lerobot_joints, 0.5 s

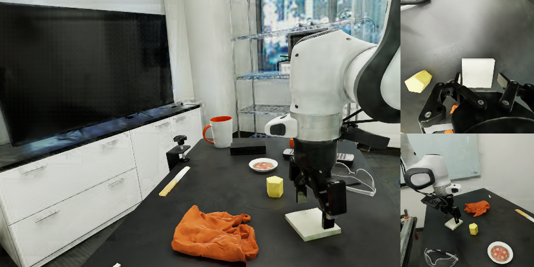R joints 1 6 -4 -165 -4 172 -25, 344 -9 27, 0 0 -100, -44 90 0, 88. Camera 403 488 362, 29 -91 -29, -96 -27 -11
{"j1.pos": 1.3, "j2.pos": 6.3, "j3.pos": -4.0, "j4.pos": -165.4, "j5.pos": -3.6, "j6.pos": 172.0, "j7.pos": -25.4, "grip.pos": 100}

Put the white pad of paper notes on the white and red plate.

{"j1.pos": 1.0, "j2.pos": 11.2, "j3.pos": -3.7, "j4.pos": -163.9, "j5.pos": -3.2, "j6.pos": 175.3, "j7.pos": -25.7, "grip.pos": 100}
